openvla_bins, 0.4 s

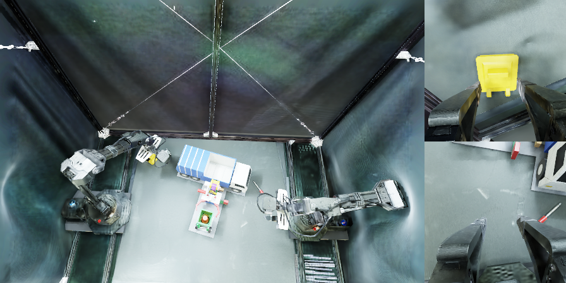R 224 293 1052, -52 30 80, 11 -90 41, 36. L -317 70 1305, -4 43 90, -53 76 -39, 46. Camera 1257, 3 -44 -90

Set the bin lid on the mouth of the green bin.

128 128 128 128 128 128 141 127 132 136 128 128 128 186
